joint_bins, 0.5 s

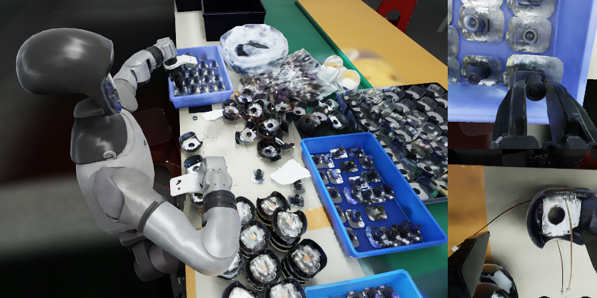R joints -70 -61 72 -33 -5 -6 71, 157 -69 79, -16 17 -97, 17 98 14, 80. L joints -47 82 -33 58 -13 40 -76, 212 444 90, 17 -4 -99, -14 -99 1, 16. Camera 105 -407 697, 21 61 -77, 94 -33 0

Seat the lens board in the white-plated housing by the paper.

128 128 128 128 128 128 128 254 99 133 115 128 147 136 107 24
